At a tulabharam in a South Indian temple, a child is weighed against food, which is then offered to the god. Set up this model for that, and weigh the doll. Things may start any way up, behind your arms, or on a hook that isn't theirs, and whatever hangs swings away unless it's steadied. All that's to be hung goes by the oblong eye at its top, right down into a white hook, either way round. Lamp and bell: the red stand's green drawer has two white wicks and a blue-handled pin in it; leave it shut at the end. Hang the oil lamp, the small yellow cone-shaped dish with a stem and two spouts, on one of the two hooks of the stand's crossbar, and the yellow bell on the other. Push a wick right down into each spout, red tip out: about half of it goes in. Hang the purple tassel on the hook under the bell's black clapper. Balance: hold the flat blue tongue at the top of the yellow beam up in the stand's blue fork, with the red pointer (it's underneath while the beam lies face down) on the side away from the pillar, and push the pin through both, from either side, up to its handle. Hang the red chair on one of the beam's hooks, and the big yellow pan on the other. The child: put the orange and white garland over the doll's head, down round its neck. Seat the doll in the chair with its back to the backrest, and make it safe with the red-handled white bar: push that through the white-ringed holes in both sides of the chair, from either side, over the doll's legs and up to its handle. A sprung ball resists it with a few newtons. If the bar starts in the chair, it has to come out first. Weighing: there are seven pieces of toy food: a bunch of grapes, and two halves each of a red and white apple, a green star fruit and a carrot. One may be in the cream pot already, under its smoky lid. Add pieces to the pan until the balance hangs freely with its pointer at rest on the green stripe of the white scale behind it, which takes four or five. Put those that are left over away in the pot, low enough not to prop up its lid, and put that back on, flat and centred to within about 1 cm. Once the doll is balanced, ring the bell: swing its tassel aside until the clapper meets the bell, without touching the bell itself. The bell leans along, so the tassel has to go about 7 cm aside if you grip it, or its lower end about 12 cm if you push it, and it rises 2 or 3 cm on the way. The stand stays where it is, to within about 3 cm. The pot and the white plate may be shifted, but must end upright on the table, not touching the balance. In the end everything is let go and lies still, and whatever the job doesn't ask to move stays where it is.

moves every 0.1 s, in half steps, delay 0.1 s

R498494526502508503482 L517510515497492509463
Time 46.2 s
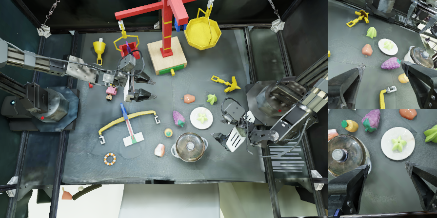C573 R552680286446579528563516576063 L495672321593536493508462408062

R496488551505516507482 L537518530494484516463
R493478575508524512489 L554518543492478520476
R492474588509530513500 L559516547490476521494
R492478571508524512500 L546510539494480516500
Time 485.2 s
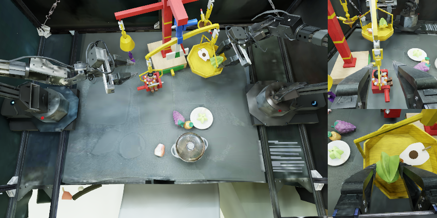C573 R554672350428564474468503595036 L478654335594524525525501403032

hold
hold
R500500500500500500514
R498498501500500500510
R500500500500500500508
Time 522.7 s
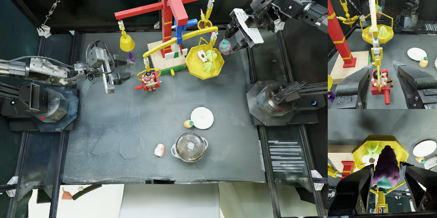C573 R561661361466593489535502406043 L478654335594524525525501403032

R457522483
R465522485
R482528488
R493532490
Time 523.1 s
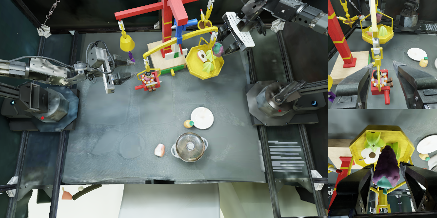C573 R554663359464593490536503407043 L478654335594524525525501403032

R499534491
R499532488
R500526490
R502524489
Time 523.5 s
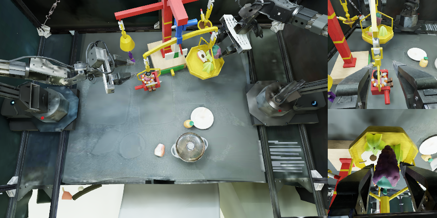C573 R553666359464593490535503406043 L478654335594524525525501403032

R502522489
R502526489
R502526489
R503520491
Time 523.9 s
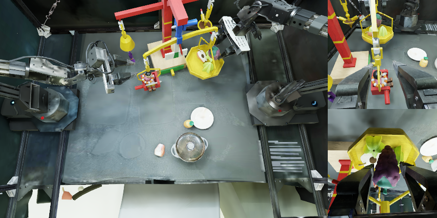C573 R553668359464593490535503406043 L478654335594524525525501403032

R504516488
R502514489
R504514488
R503512491
R505512489
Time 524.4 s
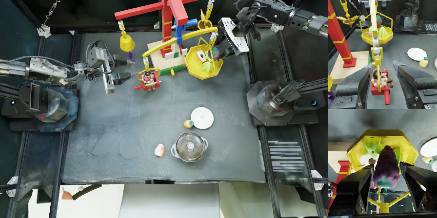C573 R553669359464593489535503406043 L478654335594524525525501403032

R503510491
R501506494
hold
R502502499500500500514
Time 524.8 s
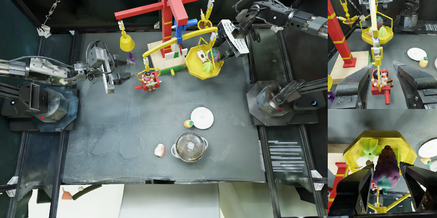C573 R553670358465593488536502407043 L478654335594524525525501403032

R500500500500500500510
R500498500501500502509
R500500500
hold
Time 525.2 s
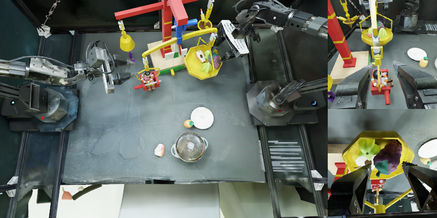C573 R553671358465593488536502407053 L478654335594524525525501403032

hold
hold
hold
hold
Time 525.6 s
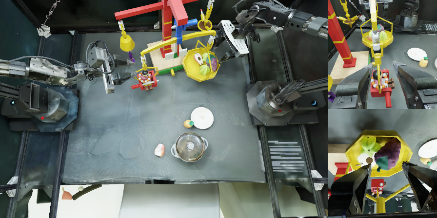C573 R553671358465593488536502407053 L478654335594524525525501403032

hold
hold
hold
hold
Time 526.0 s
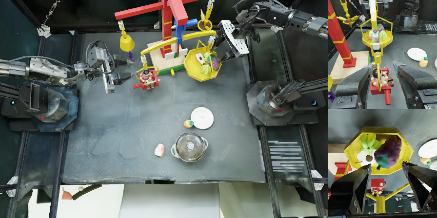C573 R553671358464593488536502407053 L478654335594524525525501403032

hold
hold
hold
hold
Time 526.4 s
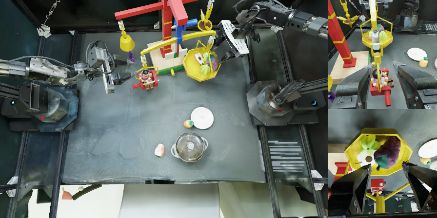C573 R553671358464593488536502407053 L478654335594524525525501403032

hold
hold
hold
hold
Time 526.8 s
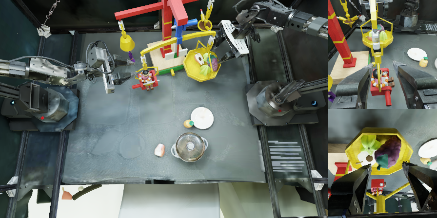C573 R553671358464593488536502407053 L478654335594524525525501403032

hold
hold
hold
hold
hold
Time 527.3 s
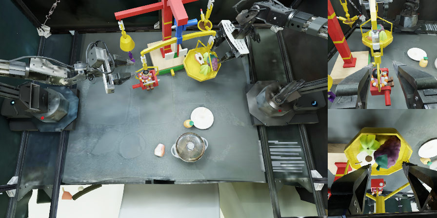C573 R553671358464593488536502407053 L478654335594524525525501403032

hold
hold
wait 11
R503484501 L511506473496510505516
R505468504 L523510445493520512516
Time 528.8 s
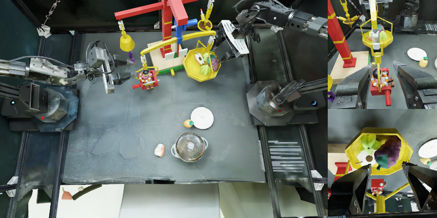C573 R553670358465593488536502407053 L478655334594525524524500403038

R514450510 L531518425492526517510
R523440516 L534520419492528520500
R522450519 L528514438494522516500
R528456510 L527516440498520518500
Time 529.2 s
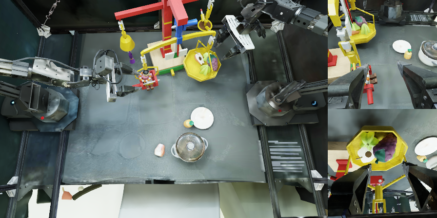C573 R557663358465593488536501407053 L483659321593537507509496400048

R532460500 L529520436499520523500
R532464500 L526518439499518523500
R523464491 L531518435502518525500
R514462485 L536518439502520525500
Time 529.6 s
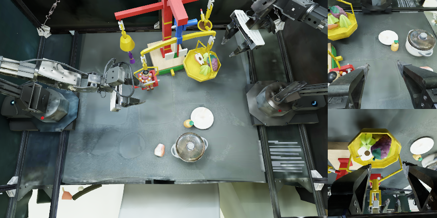C573 R562658357465593488536501407053 L487663311587550497498496400048

R505470489 L528510456505510518500
R502478492 L522504465507504514500
R499486498 L535504462514506517500
R497488499 L551508451520510523500
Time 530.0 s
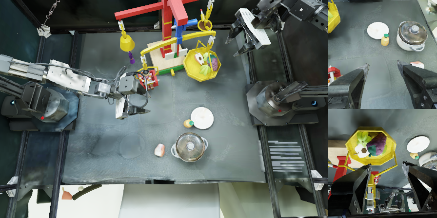C573 R564655355465593488536502407053 L491666304579560493495495400048

R495492503 L558508446520512523500
R495492503 L557508449515510521500
R495492503 L562506448511508519500
R495492503 L564506444511508519500
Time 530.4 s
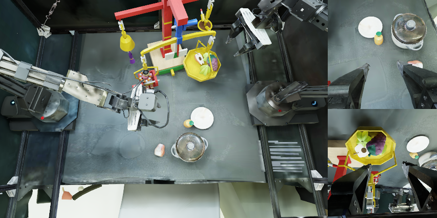C573 R564654355465593488536502407053 L501670295569572495489504401048

R497496499 L545496462506504513500
L541500460502508511500
L548502453498512511500
L553504447498512511500
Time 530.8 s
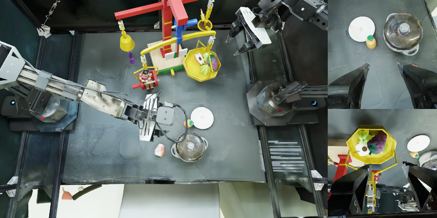C573 R563653355464593489536502407053 L509673287561579494483506402048

L546502447495512511500
L539498451495512506500
L532496461493512505500
L526490468495510503500
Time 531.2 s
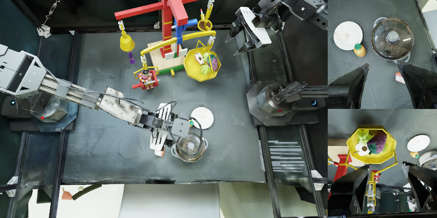C573 R563653355464593489536502407053 L515676279555583488475502403048

L522486475496506501500
L519484478494506499500
L516484482496506498500
L516482484496506498500
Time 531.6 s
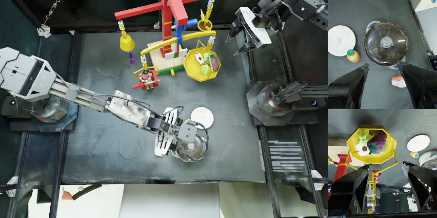C573 R563653355464593489536502407053 L518677276552584485472500404048

L514482485496504498500
L514480488496504498500
L514478488497504495500
L513480487498504497500
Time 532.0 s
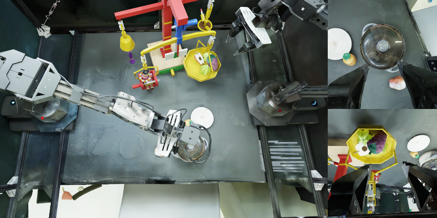C573 R563653355464593489536502407053 L519678274550585482470498405048

L510478490
L508478494
L507478495
L505476497498502494500
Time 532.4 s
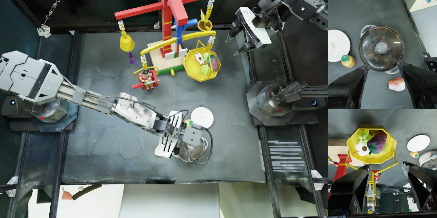C573 R563653355464593489536502407053 L520678273550585482469497405048

L505476497
L505474497
L504476499
L503478498
L503480498
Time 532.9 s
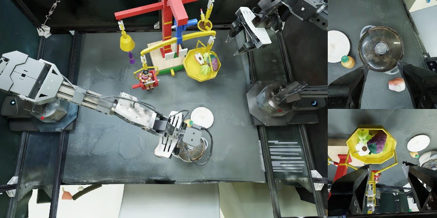C573 R563653355464593489536502407053 L520678273550584481469497405048

L503482498
L501488502
L500496500
hold
